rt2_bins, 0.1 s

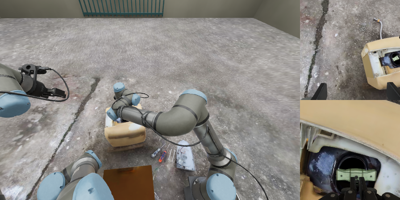R 522 153 337, 0 -1 -100, 45 -89 1, 9. L 375 447 706, 46 -2 -89, 2 -100 4, 88. Camera -57 -34 1191, 66 -2 -75, 0 -100 3

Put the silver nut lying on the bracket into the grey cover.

0 128 128 132 128 128 128 255 128 128 128 128 128 128 0
